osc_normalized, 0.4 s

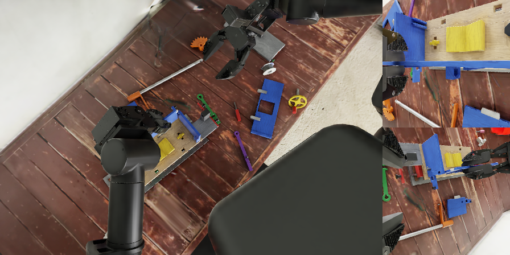R 397 -294 225, 21 68 -70, 93 -35 -6, 69. L 404 -71 184, -9 -50 -86, 99 -17 0, 6. Camera 180 48 953, 18 -20 -96, -75 -66 0

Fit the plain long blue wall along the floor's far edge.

[-0.078, -0.187, 0.021, -0.074, -0.107, 0.104, -0.70, -0.007, -0.002, -0.055, -0.006, 0.003, 0.003, 1.00]
